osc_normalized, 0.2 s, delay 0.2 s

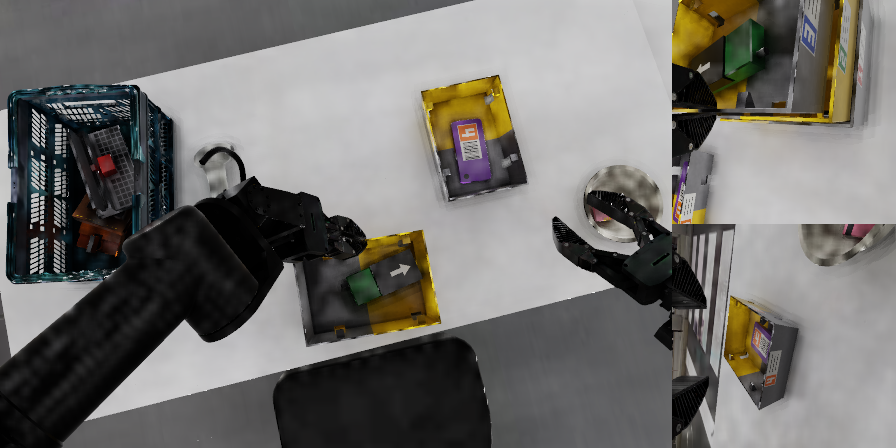R 392 -340 169, 75 28 -60, -35 94 -1, 58. L 433 -14 144, -20 -56 -81, 98 -8 -19, 3. Camera 384 24 853, 11 -2 -99, -25 -97 -1

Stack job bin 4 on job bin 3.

[0.000, 0.000, 0.000, 0.000, 0.000, 0.000, -0.20, 0.000, 0.000, 0.000, -0.004, -0.004, -0.001, 0.53]
